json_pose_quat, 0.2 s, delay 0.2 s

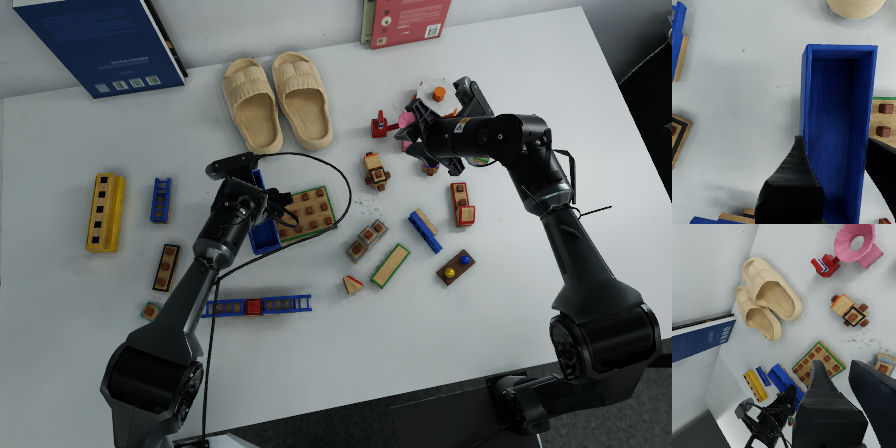R 448 -178 228, 44 42 -79, -63 -48 -61, 27. L 423 103 96, 26 1 -96, 9 -100 2, 52. Camera 118 13 930, 29 -6 -96, -19 -98 0
{"right": {"position": [0.448, -0.178, 0.228], "rotation": [0.301, -0.854, 0.410, -0.114], "gripper": 0.027}, "left": {"position": [0.423, 0.103, 0.096], "rotation": [0.002, 0.990, 0.047, 0.133], "gripper": 0.052}}

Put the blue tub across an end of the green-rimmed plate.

{"right": {"rotation": [0.300, -0.854, 0.409, -0.113]}, "left": {"position": [0.417, 0.100, 0.078], "rotation": [-0.001, 0.991, 0.044, 0.126], "gripper": 0.038}}
